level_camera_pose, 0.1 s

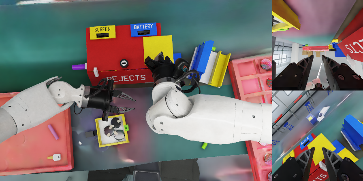R 52 685 174, 2 67 75, 77 47 -44, 24. L -56 767 21, 93 35 -12, 13 -1 99, 26. Camera 868, -5 99 9, 100 5 0
R513671294502567575577547456024 L486692255593535488513499599026

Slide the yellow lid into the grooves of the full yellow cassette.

R515673290500561579567559454024 L486692255593535488513499599027
